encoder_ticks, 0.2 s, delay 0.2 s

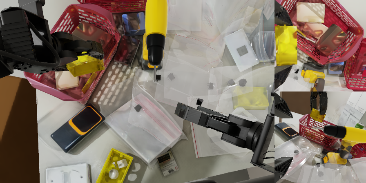R joints 31 -18 -9 -144 -100 55 -35, 298 -59 183, 54 66 -52, 4 -64 -77, 85. L joints -59 57 -62 -103 148 42 63, 452 164 169, 21 -32 -93, 7 -94 34, 83. Camera 147 73 846, 30 -4 -95, -12 -99 0
2396,1839,1943,405,909,2677,1655,85,1379,2696,1338,881,3738,2528,2760,83

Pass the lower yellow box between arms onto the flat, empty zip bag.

2385,1864,2048,353,927,2628,1526,75,1495,2773,1372,657,3854,2155,2796,62
